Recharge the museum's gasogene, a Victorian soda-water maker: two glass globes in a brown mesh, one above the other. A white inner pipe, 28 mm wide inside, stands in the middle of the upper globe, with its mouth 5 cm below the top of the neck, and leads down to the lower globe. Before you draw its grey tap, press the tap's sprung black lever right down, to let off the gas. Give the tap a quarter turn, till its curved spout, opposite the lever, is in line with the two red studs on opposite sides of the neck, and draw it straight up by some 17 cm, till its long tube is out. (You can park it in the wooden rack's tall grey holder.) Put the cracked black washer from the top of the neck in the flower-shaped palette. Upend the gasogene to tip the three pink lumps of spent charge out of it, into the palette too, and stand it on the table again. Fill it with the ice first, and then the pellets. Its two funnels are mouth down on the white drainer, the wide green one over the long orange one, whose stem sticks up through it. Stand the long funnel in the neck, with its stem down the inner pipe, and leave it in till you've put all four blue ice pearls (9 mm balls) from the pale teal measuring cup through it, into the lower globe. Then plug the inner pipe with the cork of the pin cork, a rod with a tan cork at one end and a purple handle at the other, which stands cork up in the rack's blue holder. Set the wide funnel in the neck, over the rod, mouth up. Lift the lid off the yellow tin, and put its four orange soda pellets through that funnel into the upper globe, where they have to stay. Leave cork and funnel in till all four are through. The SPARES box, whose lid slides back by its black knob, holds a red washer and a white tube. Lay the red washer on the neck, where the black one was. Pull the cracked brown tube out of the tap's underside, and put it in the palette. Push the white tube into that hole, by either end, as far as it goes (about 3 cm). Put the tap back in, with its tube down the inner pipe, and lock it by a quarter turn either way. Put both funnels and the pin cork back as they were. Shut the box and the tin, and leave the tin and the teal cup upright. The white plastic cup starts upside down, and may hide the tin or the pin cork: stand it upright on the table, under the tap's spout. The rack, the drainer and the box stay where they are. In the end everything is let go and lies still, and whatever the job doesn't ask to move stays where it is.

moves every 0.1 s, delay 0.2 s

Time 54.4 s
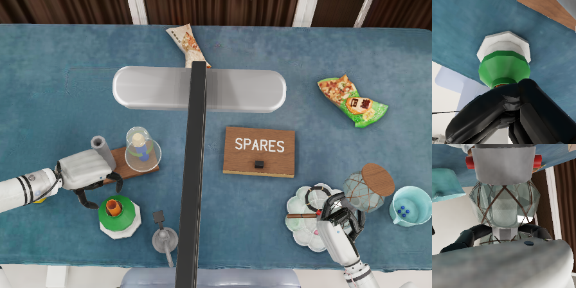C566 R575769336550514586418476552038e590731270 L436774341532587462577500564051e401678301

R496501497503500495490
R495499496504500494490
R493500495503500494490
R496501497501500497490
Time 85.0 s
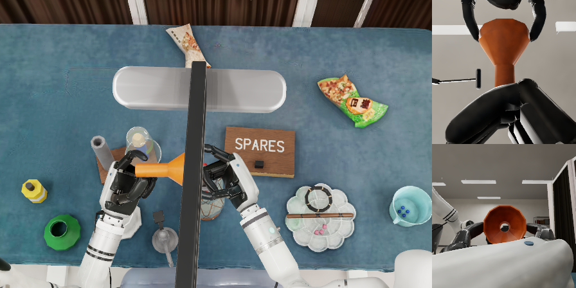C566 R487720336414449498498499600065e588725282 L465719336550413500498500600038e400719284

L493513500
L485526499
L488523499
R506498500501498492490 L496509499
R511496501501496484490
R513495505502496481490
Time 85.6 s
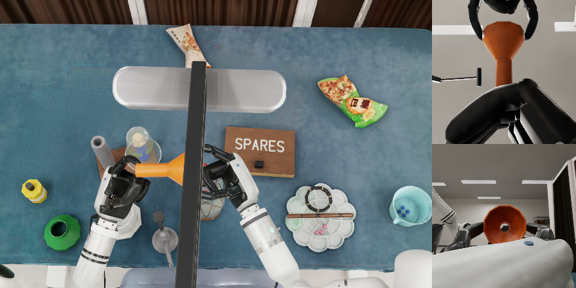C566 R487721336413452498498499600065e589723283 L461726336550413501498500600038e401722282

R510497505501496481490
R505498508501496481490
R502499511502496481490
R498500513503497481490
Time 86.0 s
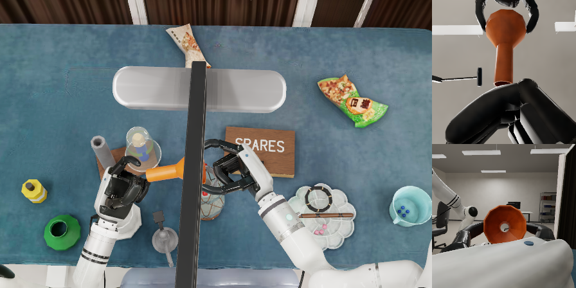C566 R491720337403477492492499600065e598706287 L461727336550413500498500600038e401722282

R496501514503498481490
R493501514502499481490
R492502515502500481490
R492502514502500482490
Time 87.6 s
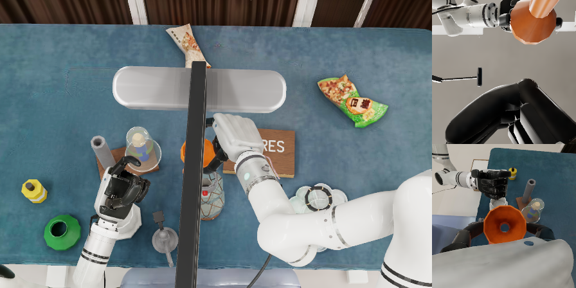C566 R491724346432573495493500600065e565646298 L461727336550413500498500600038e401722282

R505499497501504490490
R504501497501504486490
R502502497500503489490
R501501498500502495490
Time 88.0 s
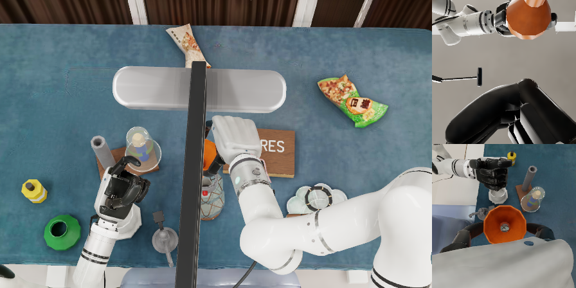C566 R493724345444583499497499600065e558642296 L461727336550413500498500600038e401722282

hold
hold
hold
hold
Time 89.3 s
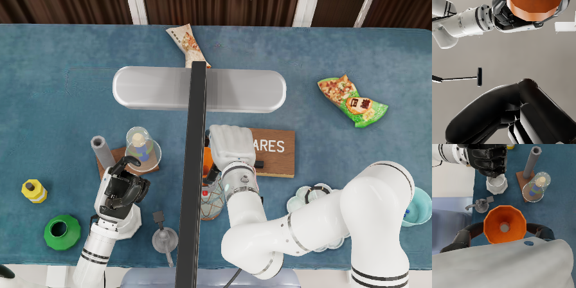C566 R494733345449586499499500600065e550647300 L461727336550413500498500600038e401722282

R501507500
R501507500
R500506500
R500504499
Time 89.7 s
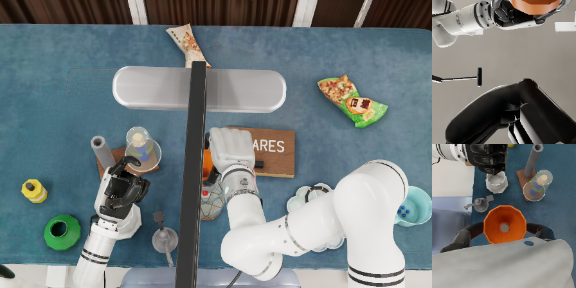C566 R494736345450586499499500600065e549649302 L461727336550413500498500600038e401722282

hold
hold
hold
hold
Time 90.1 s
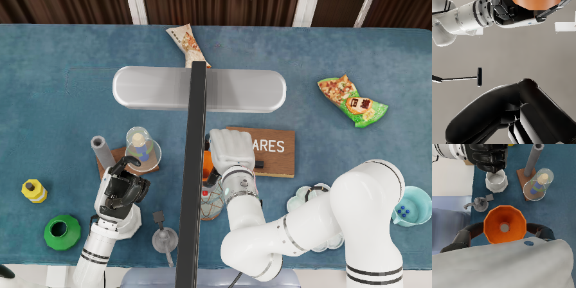C566 R494737345450586499499500600065e548651302 L461727336550413500498500600038e401722282

R500502500499500501490
R500503500
R500505500
R499506500
R500506500
R500505501
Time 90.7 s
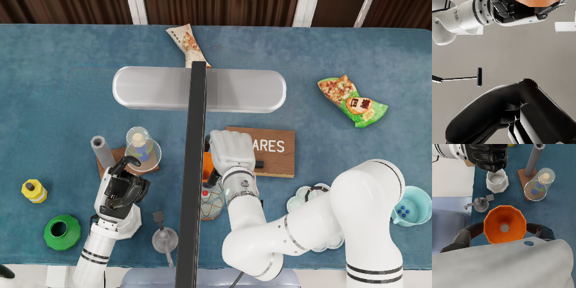C566 R494739344449586498499501600065e549652303 L461727336550413500498500600038e401722282

R501507501
R500506501
R500506500
R500506500
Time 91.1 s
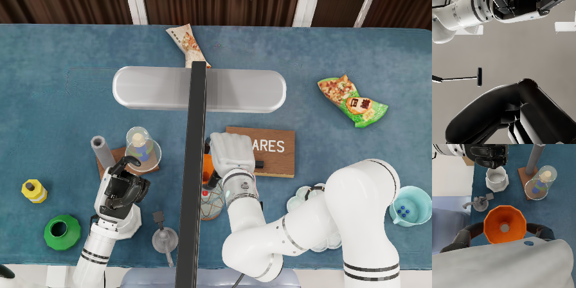C566 R494741345449586498499501600065e548654304 L461727336550413500498500600038e401722282

R500506500
R500506501
R500506501
R500506500
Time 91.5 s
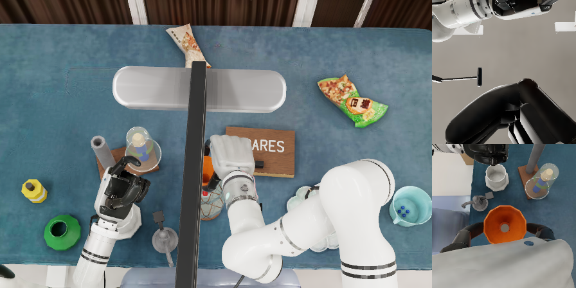C566 R494744344449586498499501600065e547656305 L461727336550413500498500600038e401722282

R500504500
hold
hold
hold
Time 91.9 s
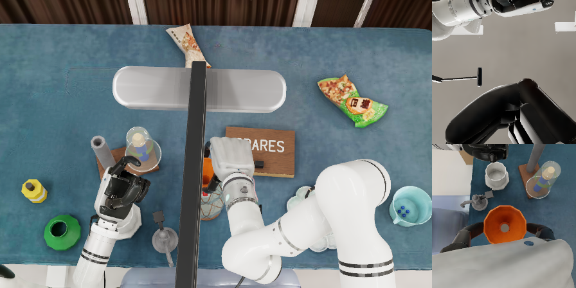C566 R494746344449586498499501600065e546658306 L461727336550413500498500600038e401722282

R500500501500500500527
R500500501500500500527
R500500500500500500513
hold
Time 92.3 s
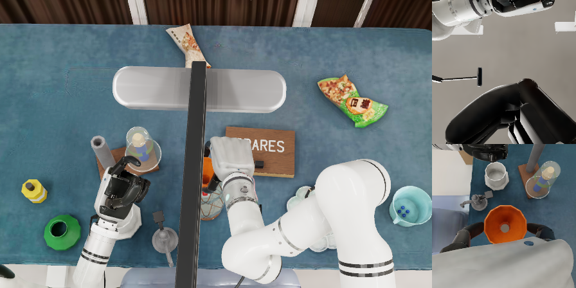C566 R494746345449586498499501600073e546658306 L461727336550413500498500600038e401722282

hold
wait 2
R510483501
R520467502500500498500
R529477508501501496500
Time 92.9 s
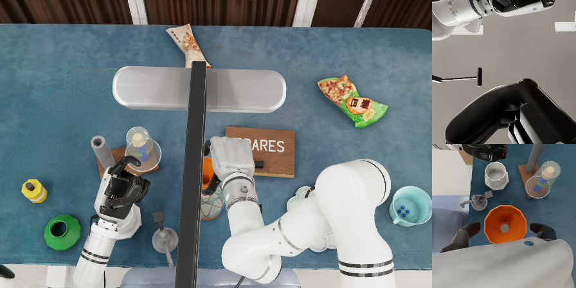C566 R494745344449586498499501600079e548657306 L461727336550413500498500600038e401722282

R531496510501501494500
R535506511500501492500
R533508511500500494506
R532513510500500495506
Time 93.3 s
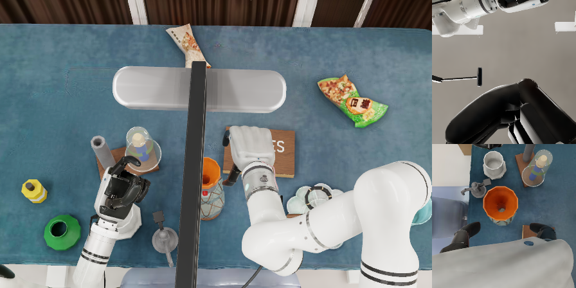C566 R506739347456590499499500600080e557650302 L461727336550413500498500600038e401722282

R532515509500501495505
R520509506500500497500
R521510504500500497505
R527513505500500496505
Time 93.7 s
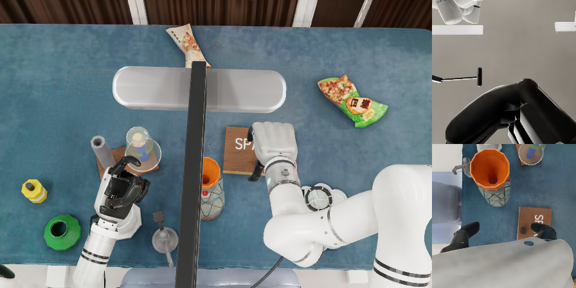C566 R519743351463593500500500600083e564651302 L461727336550413500498500600038e401722282

R535516505500501496500
R521509504
R521509501500501497506
R527512502500500496506
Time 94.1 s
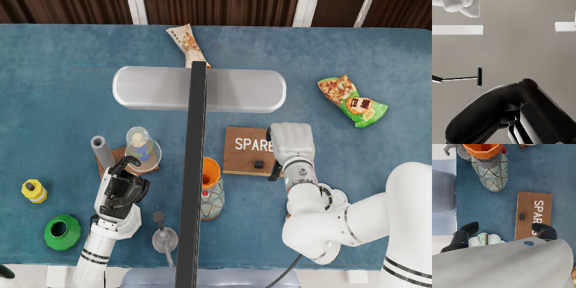C566 R529748353467594500500500600085e570654302 L461727336550413500498500600038e401722282

R536516502500501496500
R523509501
R522508500500501498505
R527510500500501497505
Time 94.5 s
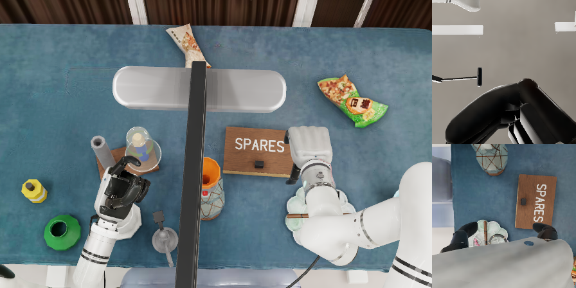C566 R540753353472596500501500600088e576657301 L461727336550413500498500600038e401722282

R536514498500502496500
R523508500
R523507499500501498505
R528508498500500497505
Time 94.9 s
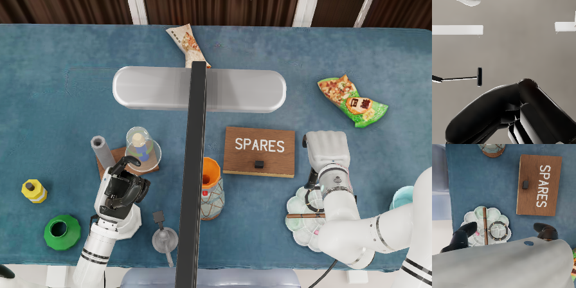C566 R550758353476597500502500600090e582660300 L461727336550413500498500600038e401722282

R537512496500501496500
R523507497
R523507496500501498506
R528508496500501498505
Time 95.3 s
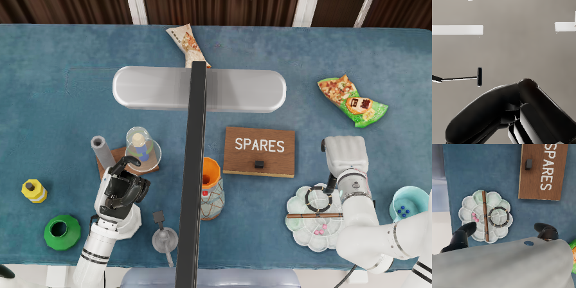C566 R561761351480598501503500600092e588662297 L461727336550413500498500600038e401722282

R538511494500502497500
R523507497
R523507496500501497505e506502496
R528508495500501497505e508503494
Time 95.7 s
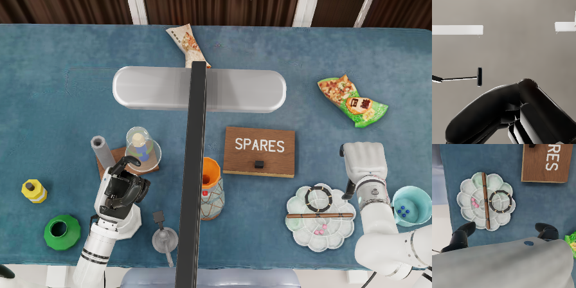C566 R573765349482598501504500600094e593664293 L461727336550413500498500600038e401722282

R537511492500501496500
R524506495
R523506495500501498505
R528508496500501498505
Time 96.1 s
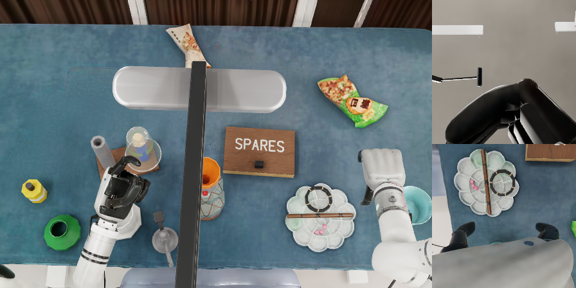C566 R583768347486599501505499600096e596666291 L461727336550413500498500600038e401722282

R537511493499502497500
R524507495
R523507495500501497500
R528509495500501497500
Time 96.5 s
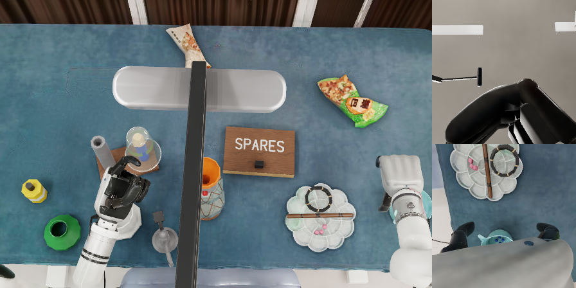C566 R594772345489599501507500600098e600667288 L461727336550413500498500600038e401722282

R533512493499502497500
R522509495
R516510496499501498500
R514511497499501497500
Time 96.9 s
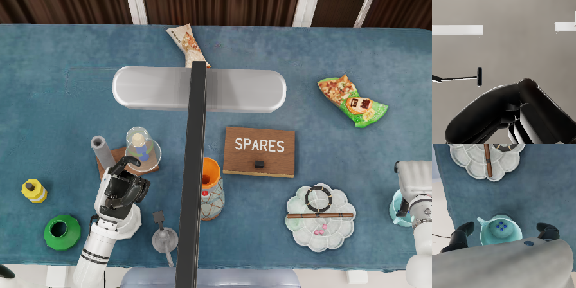C566 R605775343493600501509500600098e603670286 L461727336550413500498500600039e401722282

R514510496499502497500
R512508498
R510506498500501498500
R508505498
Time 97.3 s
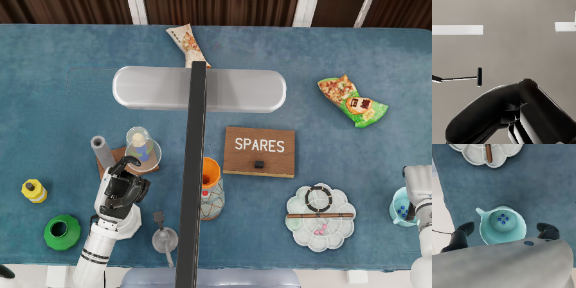C566 R611779342496600500510500599098e603673285 L461727336550413500498500600039e401722282

R506505499
R506504499500501499500
R504505498
R506504498
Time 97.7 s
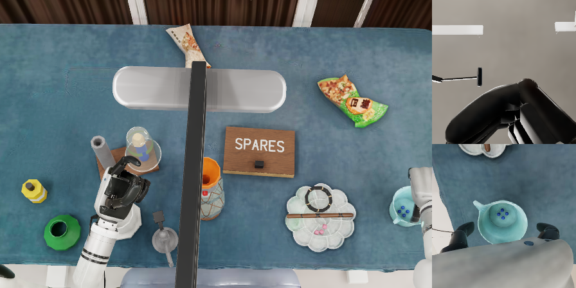C566 R614781341498600500511500599098e604675285 L461727336550413500498500600039e401722282

R506503498500501499500
R503502499
hold
hold
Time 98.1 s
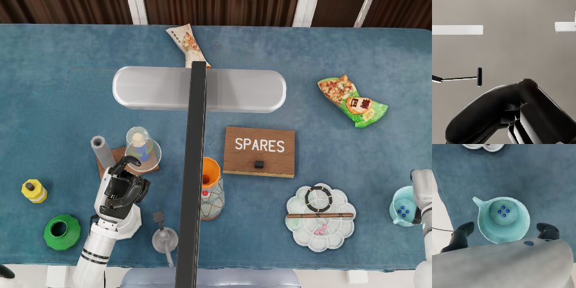C566 R616782341499600500512500599098e604677285 L461727336550413500498500600039e401722282

hold
R502507499500506500500
R503512499500510500500
R500510500500507501500
R499508501
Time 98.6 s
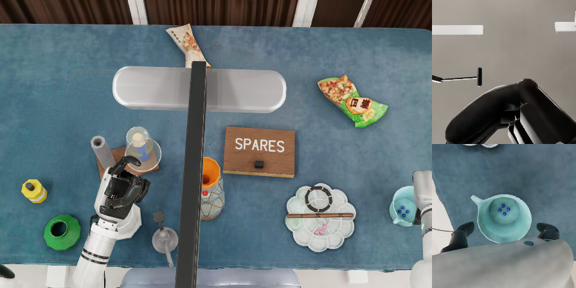C566 R617784340500600500517500599098e604678286 L461727336550413500498500600039e401722282

R500508501
R499508500
R500506500
R500506500
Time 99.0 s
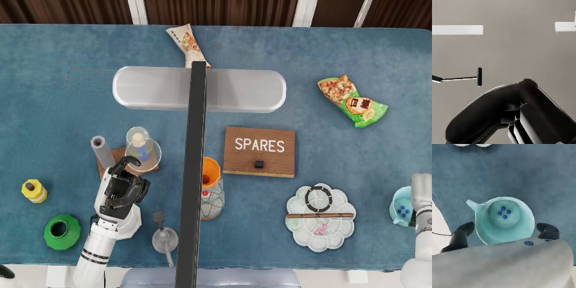C566 R617788340500600500521500598098e603682287 L461727336550413500498500600039e401722282

R500507500
R499506501
R499504501
R499502500500500500477
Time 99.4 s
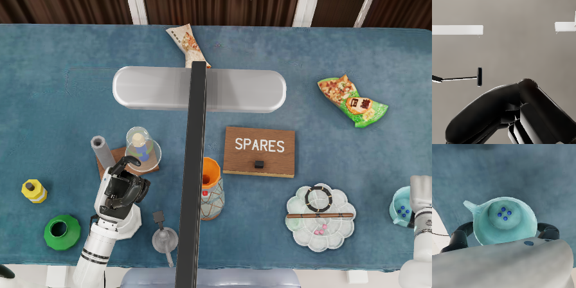C566 R617790340500600500521500598098e603685287 L461727336550413500498500600039e401722282

R499500500500500500477
R499500500500500500489
R499500500500500500489
R499500500500500501489
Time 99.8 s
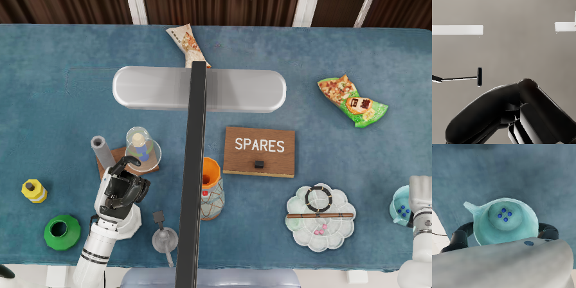C566 R617791340500600500521500598094e603686287 L461727336550413500498500600039e401722282

hold
hold
hold
hold
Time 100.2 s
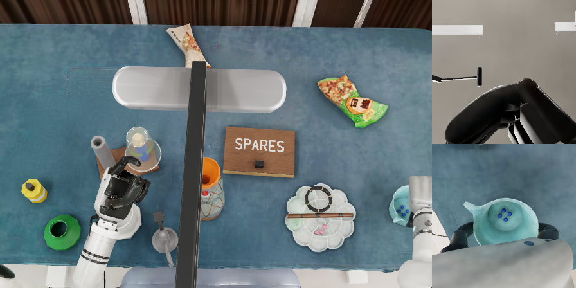C566 R617791340500600500521500598094e603685287 L461727336550413500498500600039e401722282

R500493500
R500485500
R498481502504496497490
R495482502507491494490
R486484501508488493490
R478484503509487493490
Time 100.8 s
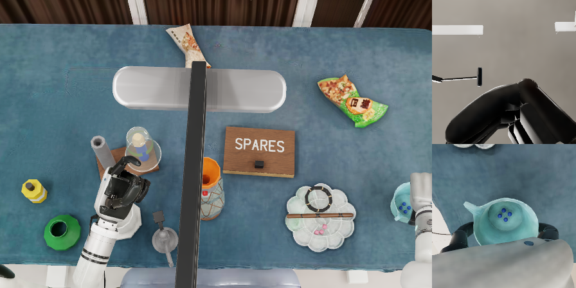C566 R616785341502600503517497599094e604683286 L461727336550413500498500600039e401722282

R470484504509487494490
R468484504508489493490
R474487503506492495490
R473488504506492496490
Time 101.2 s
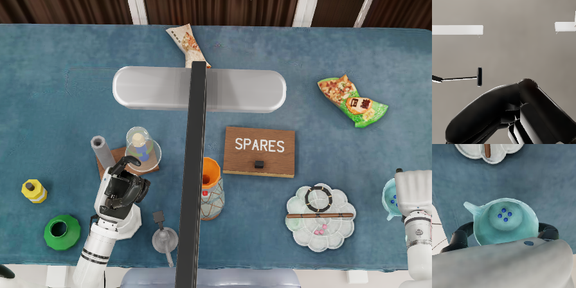C566 R607779342511598516498484599094e604686286 L461727336550413500498500600039e401722282

R471486505506491495490
R464485506506491495490
R466484506506492495490
R465485505505492496490
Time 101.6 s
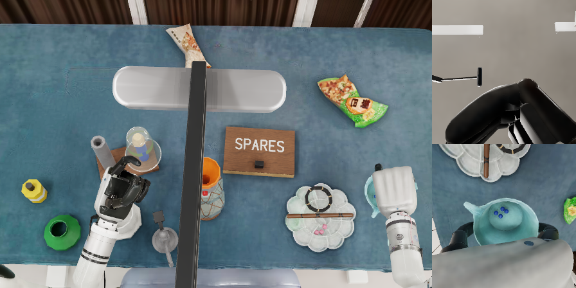C566 R595773344517595525484477596094e603689288 L461727336550413500498500600039e401722282

R466484505505491495490
R479490503503495497490
R480490503503495497490
R473486505504494495490
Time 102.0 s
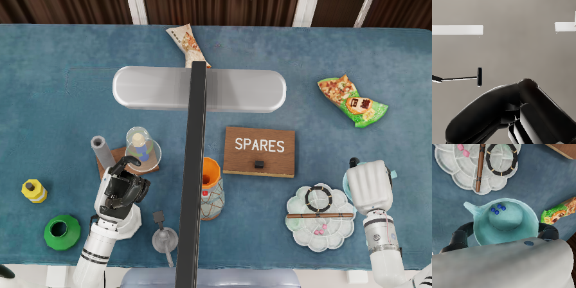C566 R582767346521592534471473592094e599691292 L461727336550413500498500600039e401722282

R465484506505492496490
R478490504503495498490e496502504
R479490503503495497490
R474486504503494496490
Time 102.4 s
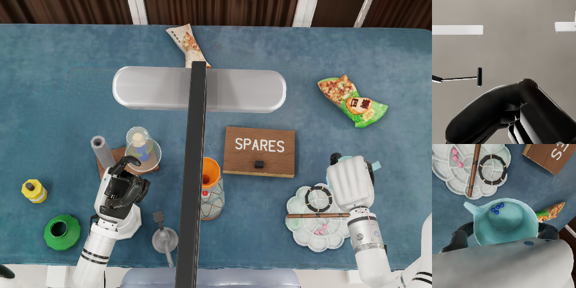C566 R572762348524589540462471588094e595691295 L461727336550413500498500600039e401722282

R465483506504492496490
R479489504503496497490
R479490503503496497490
R474486504503494495490
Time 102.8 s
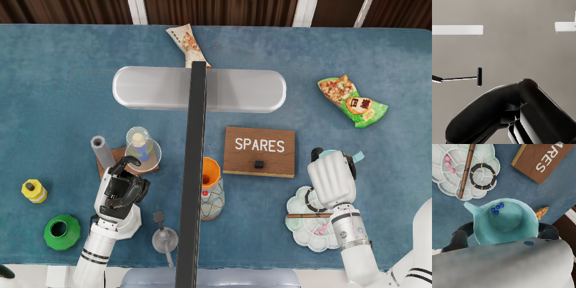C566 R562757350526585546453470583094e592691298 L461727336550413500498500600039e401722282

R466483505504492495490
R480490504503495497490
R480490503502495497490e495497504
R473486504503493495490e491493506
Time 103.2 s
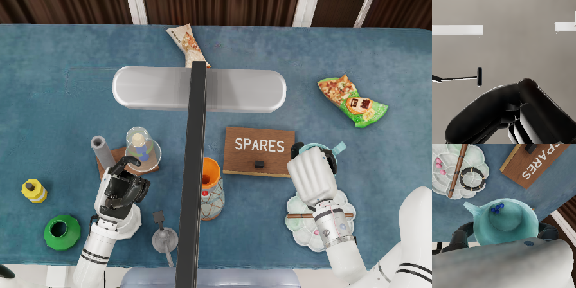C566 R552752351527581551444470577094e587690302 L461727336550413500498500600039e401722282

R466482506504492495490
R480490504502495496490
R479491503501495496490
R474488504503493494490
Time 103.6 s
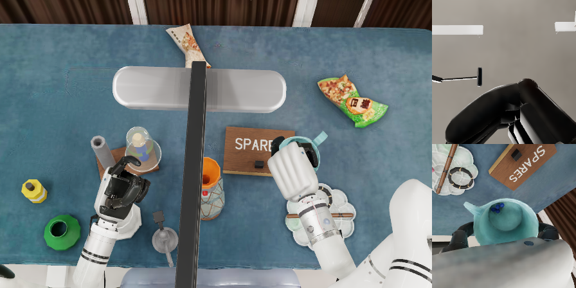C566 R542747353528577557435471571094e583688304 L461727336550413500498500600039e401722282

R466483505504491494490
R481491503502495496490
R480490504502494495490
R474488505503492492490
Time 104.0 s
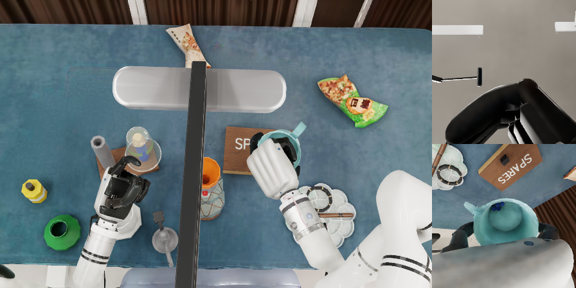C566 R532742355528573562427474563094e577683307 L461727336550413500498500600039e401722282

R469485505503490493490
R470487505503490492490
R469487506503490491490
R473488505503491493490
